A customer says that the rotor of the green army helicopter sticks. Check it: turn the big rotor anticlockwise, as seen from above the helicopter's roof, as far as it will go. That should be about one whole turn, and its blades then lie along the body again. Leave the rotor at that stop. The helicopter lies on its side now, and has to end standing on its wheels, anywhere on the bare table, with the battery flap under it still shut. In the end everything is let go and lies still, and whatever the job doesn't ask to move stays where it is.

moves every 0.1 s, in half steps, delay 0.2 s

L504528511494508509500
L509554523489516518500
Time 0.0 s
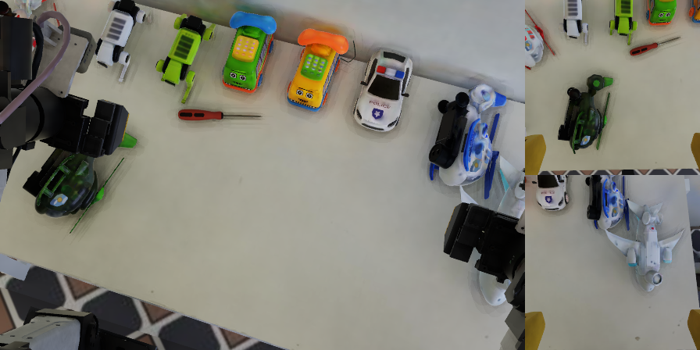C572 R570688292513588546595502469094 L440690333515588545595499470094

L508562527488516523500
L508568529489520527491
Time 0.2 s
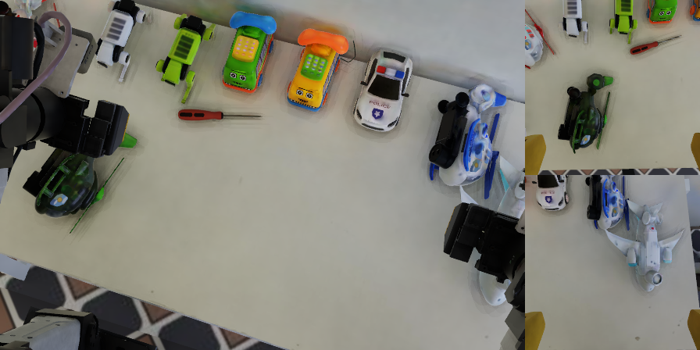C572 R570688292513588546595502469094 L440692334514589543595500469094

L506568529490524531491
L505554524491522526495
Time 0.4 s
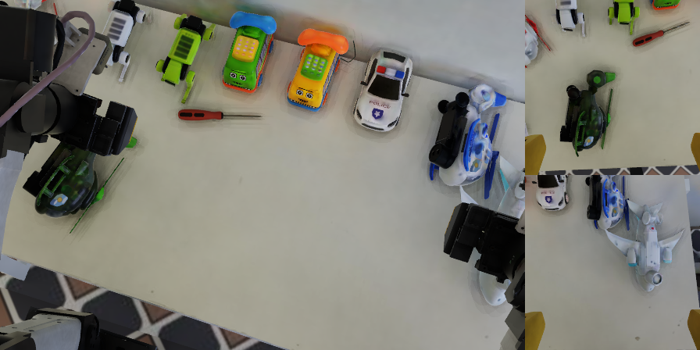C572 R570688292513588546595502469094 L441698336511592538593503464092

L503560524488524529495
L504564528488526531495
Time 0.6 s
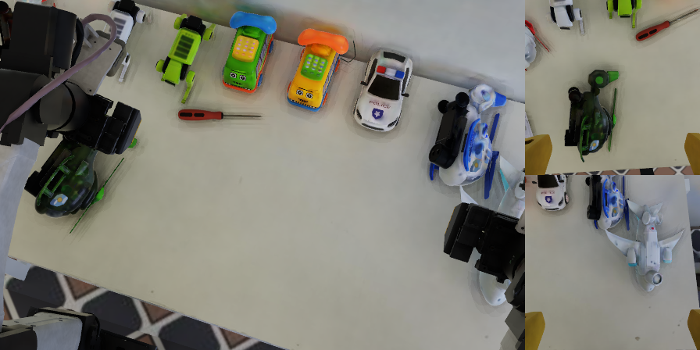C572 R570688292513588546595502469094 L442703338507594534591508459086

L503552524491520526500
L500558522490522529495
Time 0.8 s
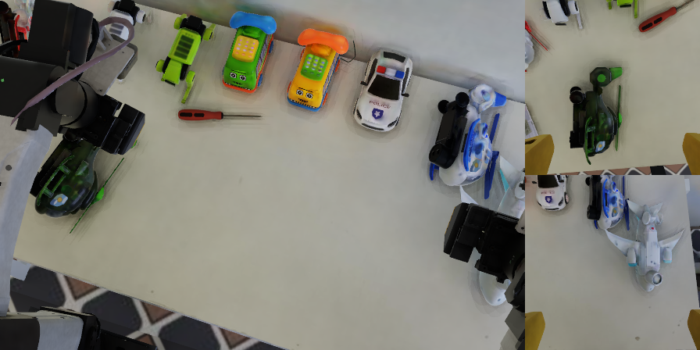C572 R570688292513588546595502469094 L442708339503595530588512453082

L499560525490526531495
L499572527485530536493
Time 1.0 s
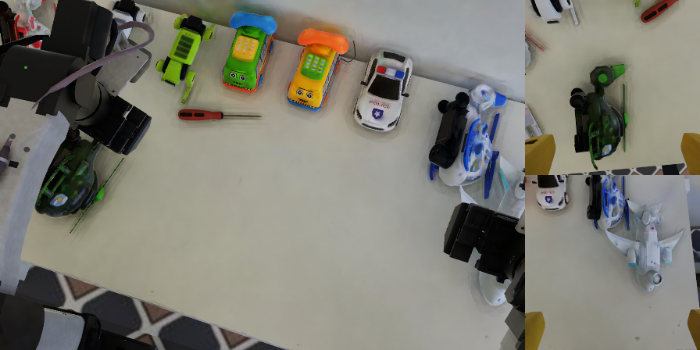C572 R570688292513588546595502469094 L443713341498596526584516448080

L497578525482532540495
L495574524484534540493
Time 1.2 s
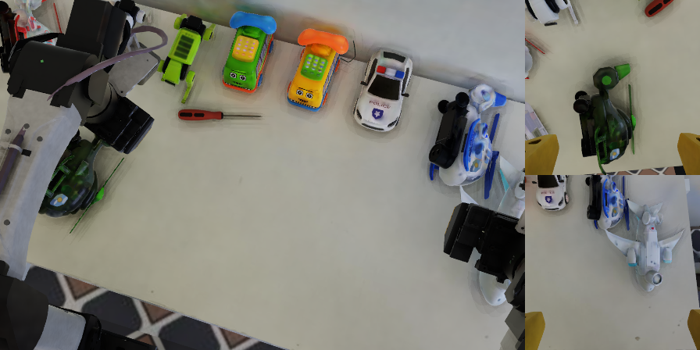C572 R570688292513588546595502469094 L443718343492597523579520442076

L493570524484534540495
L490566520484534540493
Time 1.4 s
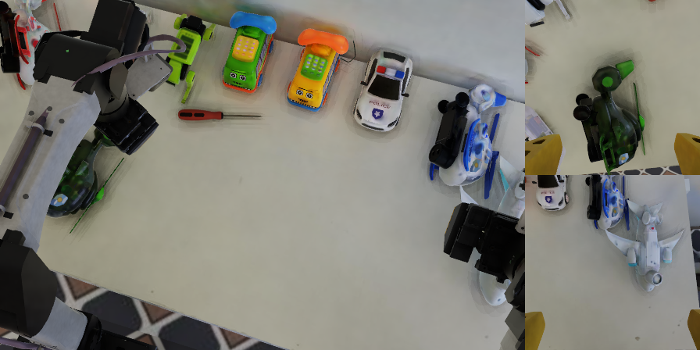C572 R570688292513588546595502469094 L443725345485597518572523435071

L488562519484534540495
L490540512488526531500
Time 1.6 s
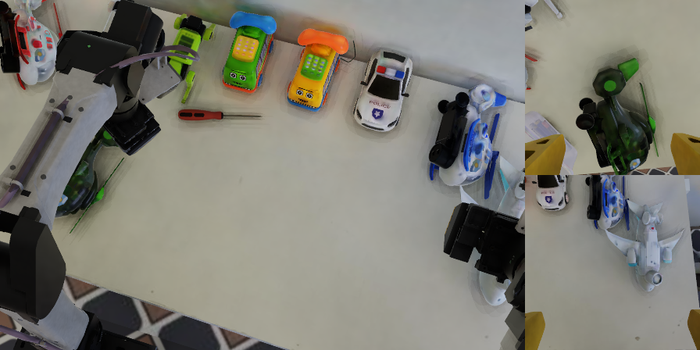C572 R570688292513588546595502469094 L443731346477596515564526428067

L488532511490522529500
L490530512491522526500
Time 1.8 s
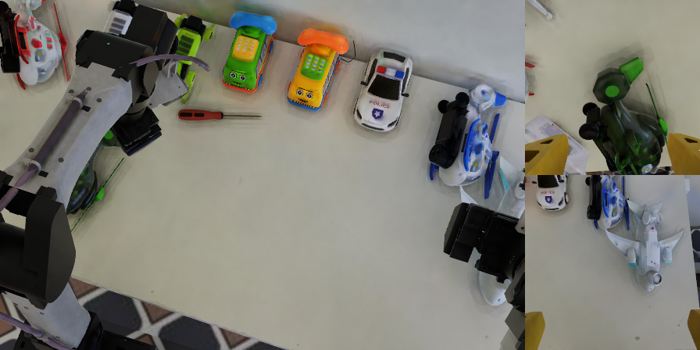C572 R570688292513588546595502469094 L442736347470595512556528422064

L492532512491522526500
L494526509494518520500
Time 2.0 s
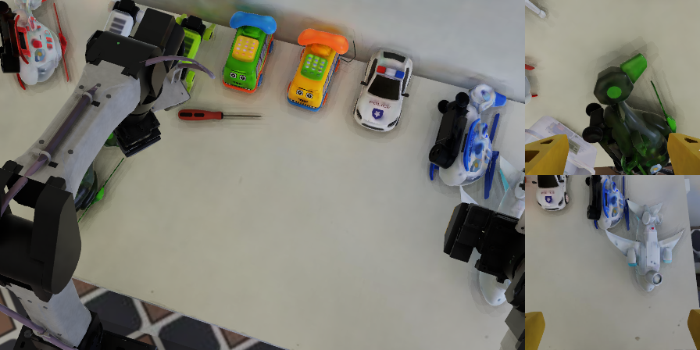C572 R570688292513588546595502469094 L441739348464593511550529418064

L493520507493516518500
L493518506495514515500
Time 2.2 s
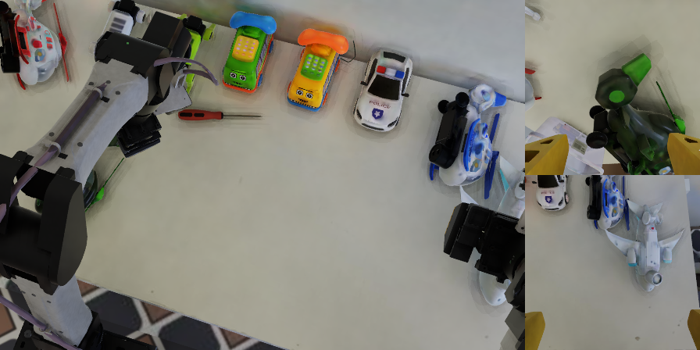C572 R570688292513588546595502469094 L441741348460591510545529415064

L495520505495514515500
L497522505493514516500
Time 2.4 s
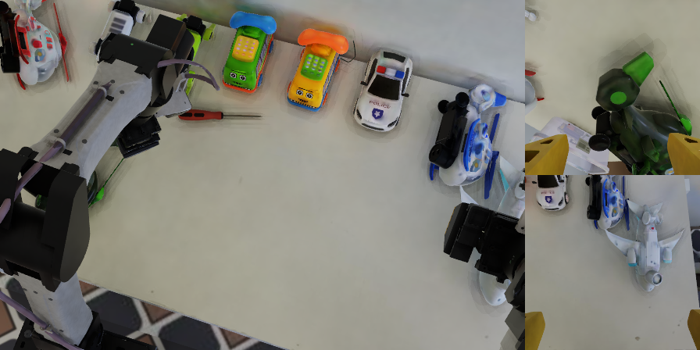C572 R570688292513588546595502469094 L440743349457590510541529414064

L497520505493514516500
L497522507493514516500
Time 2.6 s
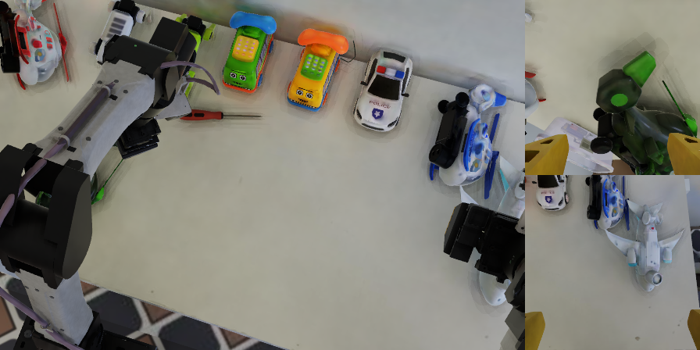C572 R570688292513588546595502469094 L439744349455589509538529412064

L499514506497510513500
L499510504498508509500
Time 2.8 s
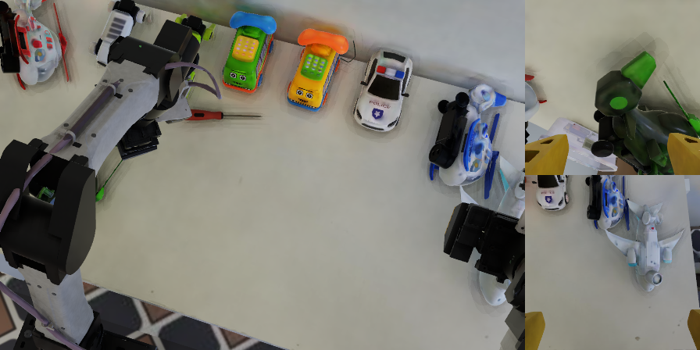C572 R570688292513588546595502469094 L439745349452587509535528410064

L501504504501504506500
L503504504501504504500
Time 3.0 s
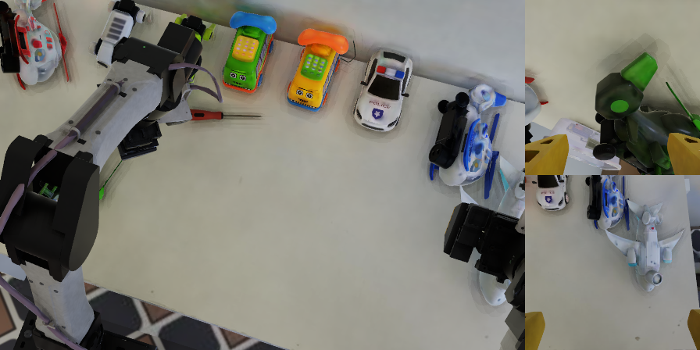C572 R570688292513588546595502469094 L439746349450586508532528409064

L503504504
L502504502
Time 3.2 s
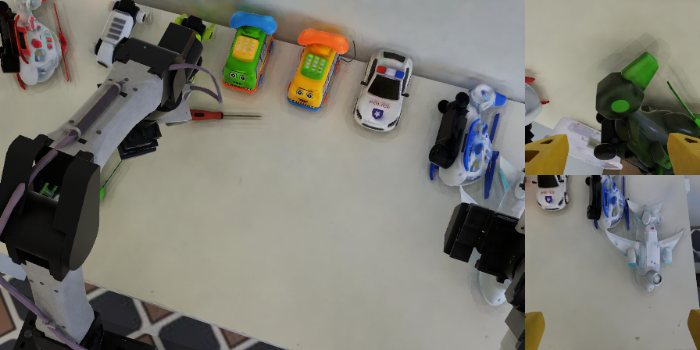C572 R570688292513588546595502469094 L438746349450586509532528409064

L502504502
hold
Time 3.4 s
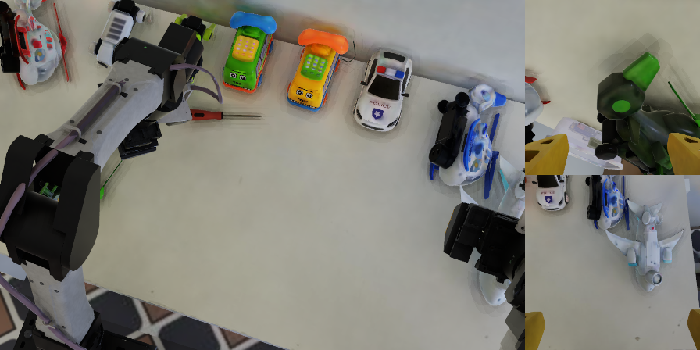C572 R570688292513588546595502469094 L439746349449586509531528409064

hold
hold
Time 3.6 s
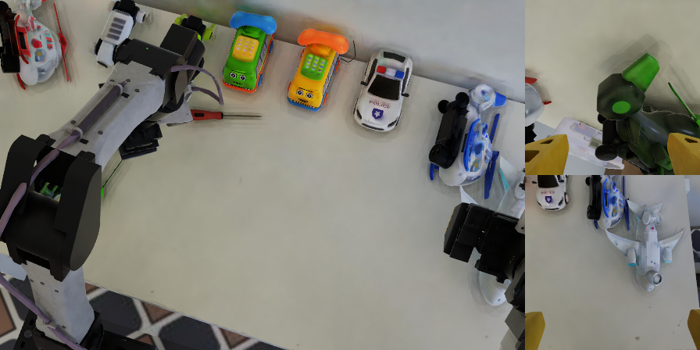C572 R570688292513588546595502469094 L439747349449585509530528409064

hold
hold
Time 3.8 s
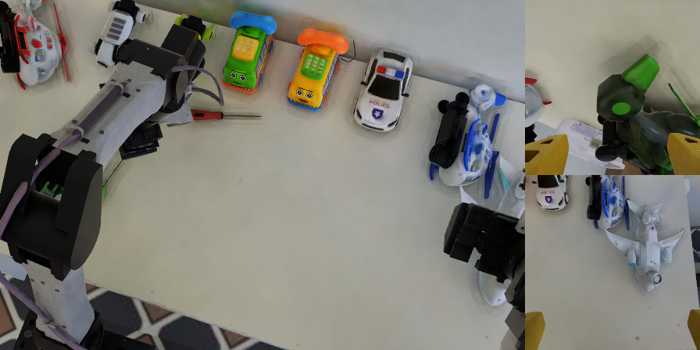C572 R570688292513588546595502469094 L439747349448585510530528409064

L490520500
L482536502
L474544495
L476534495
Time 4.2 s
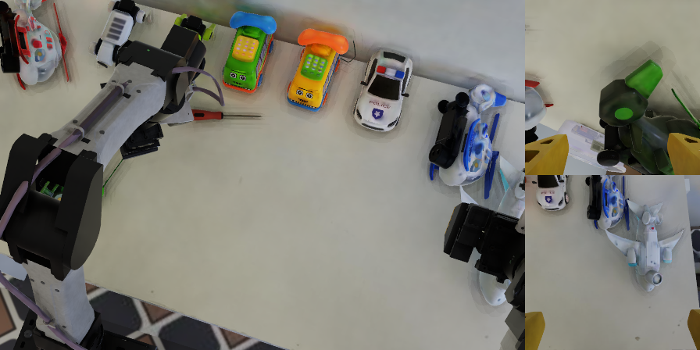C572 R570688292513588546595502469094 L439749350449585511529530409064

L473526497
L474520501
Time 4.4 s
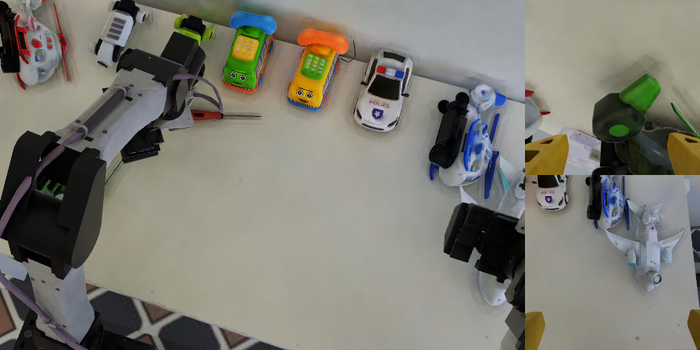C572 R570688292513588546595502469094 L438752350449585512528529409064

L474518501
L475518499
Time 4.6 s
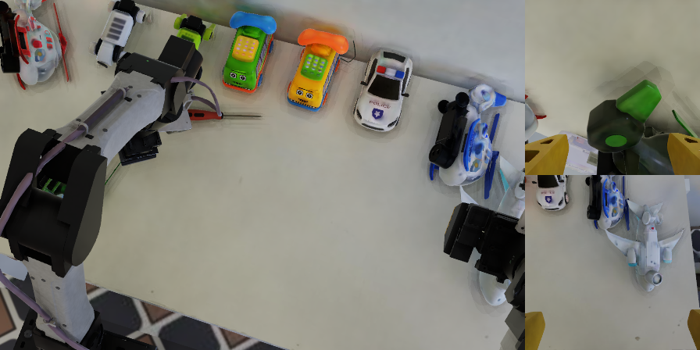C572 R570688292513588546595502469094 L437755350449585511528529409064

L479512498
L479512498498498500493
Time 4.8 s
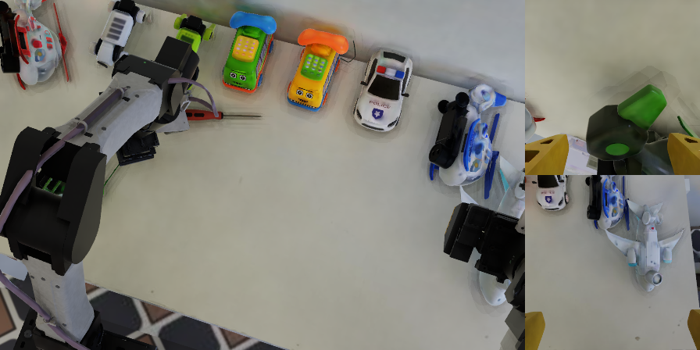C572 R570688292513588546595502469094 L436756350449585511528529409064

L480512500498498500493
L478514500
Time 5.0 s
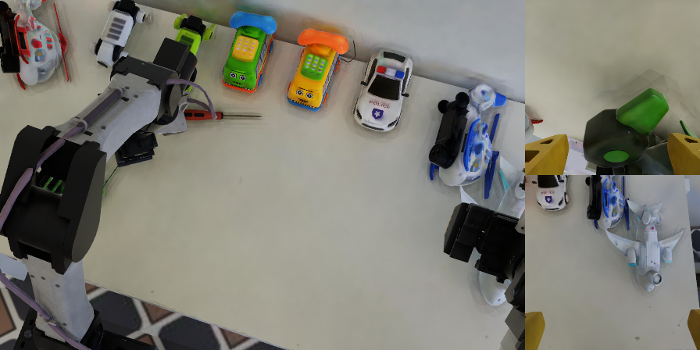C572 R570688292513588546595502469094 L436757350449585511528529408062

L480512500
L483506497
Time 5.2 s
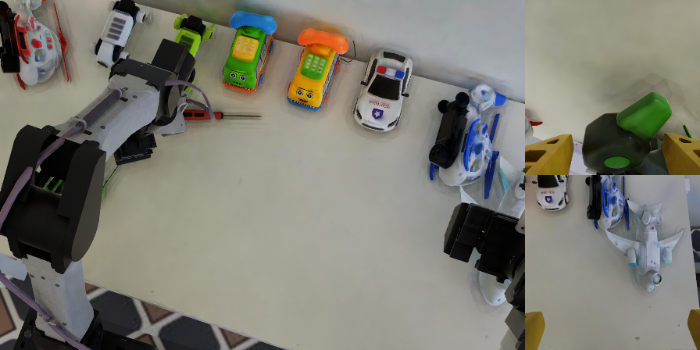C572 R570688292513588546595502469094 L435758350449585512528529408057

L485502497
L487500498
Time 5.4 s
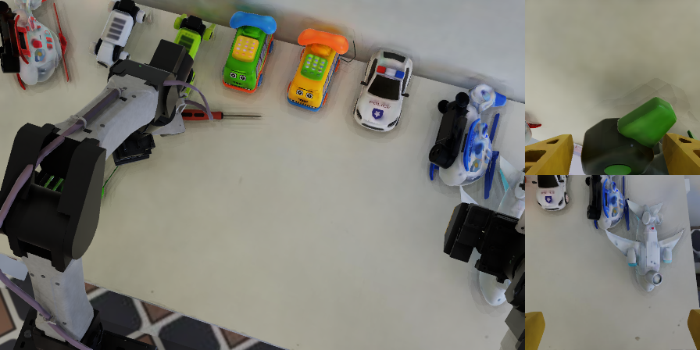C572 R570688292513588546595502469094 L434759350449585511527528408057

L487500498
L487500498
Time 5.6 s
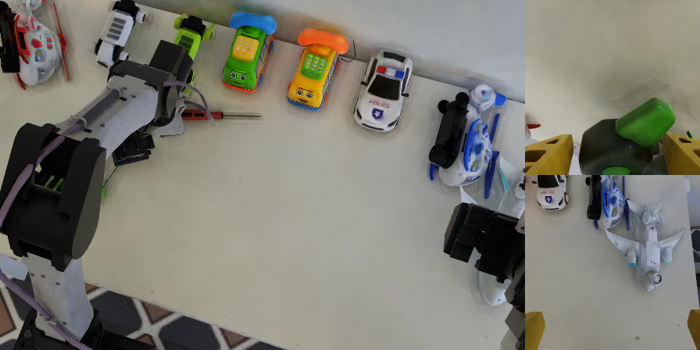C572 R570688292513588546595502469094 L434759350449585511527528408057

L490500500
L494500501
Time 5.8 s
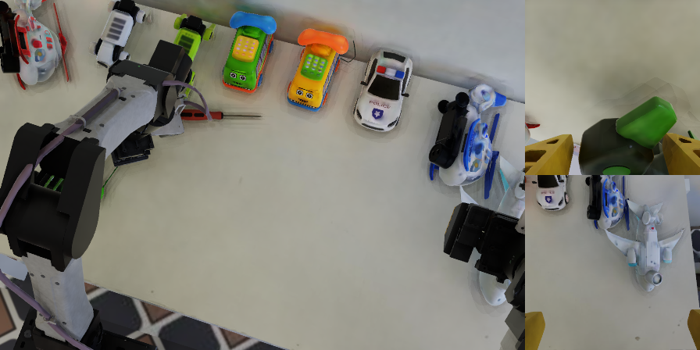C572 R570688292513588546595502469094 L434759350449585511528528408057

hold
hold
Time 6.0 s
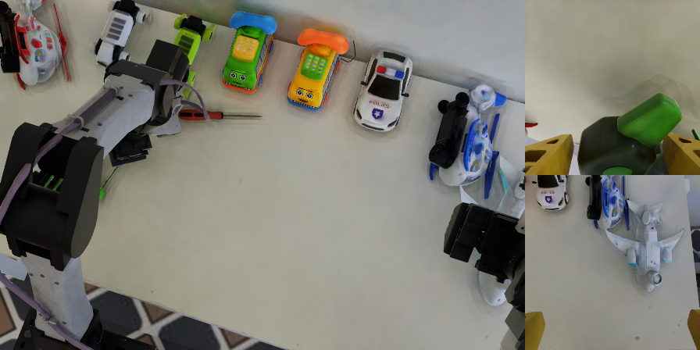C572 R570688292513588546595502469094 L433759350449585510529528408057

hold
hold
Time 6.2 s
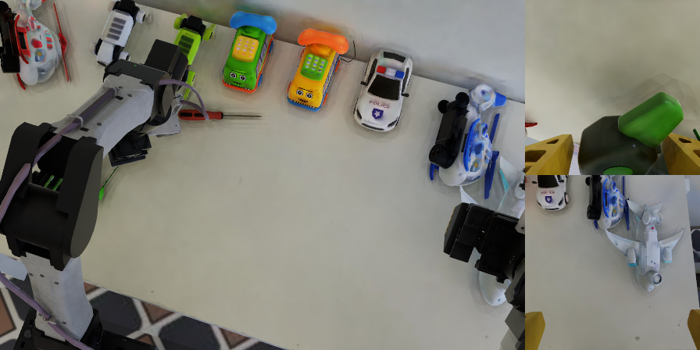C572 R570688292513588546595502469094 L433759350449585510529528408057

L496504501502500500494
L492508500502500500494
L489508498500500500495
L491504498
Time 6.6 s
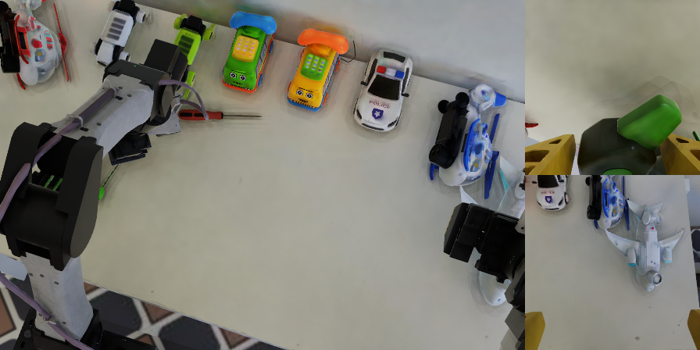C572 R570688292513588546595502469094 L432760351449585511529529409053

L496500499
hold
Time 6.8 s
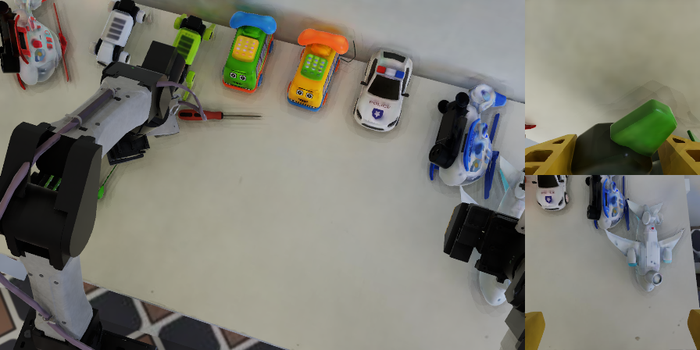C572 R570688292513588546595502469094 L432761350449585511529529409050

hold
hold
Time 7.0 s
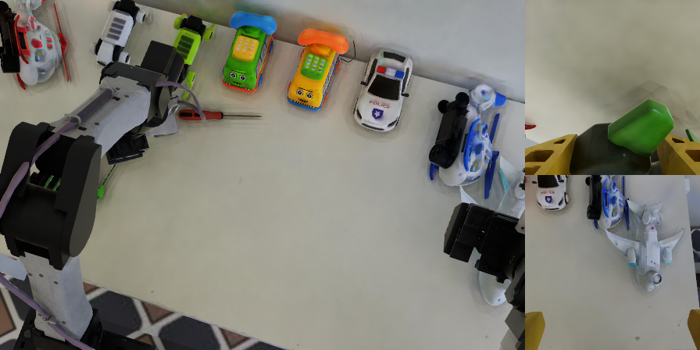C572 R570688292513588546595502469094 L431761351449585511529529409050

hold
L498500498500500500460
L500500498500500500460
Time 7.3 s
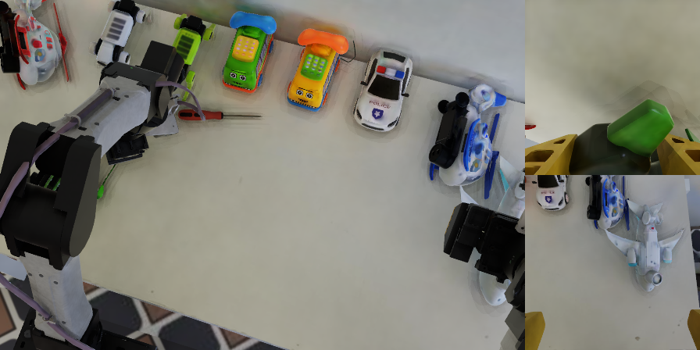C572 R570688292513588546595502469094 L431761350449585511529528409050

L500498498500500500460
L500498500500498500460
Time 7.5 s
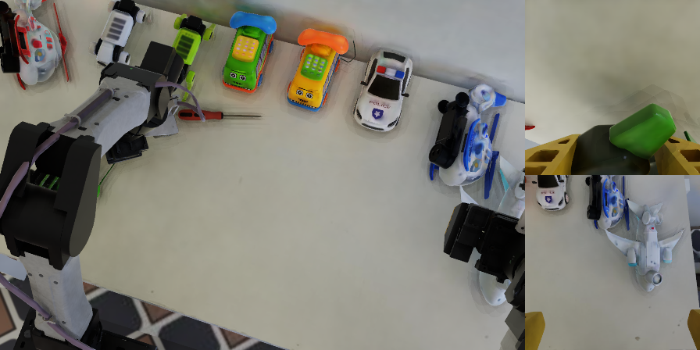C572 R570688292513588546595502469094 L431761350449585510529528409044

L500498500500498500460
L500486500
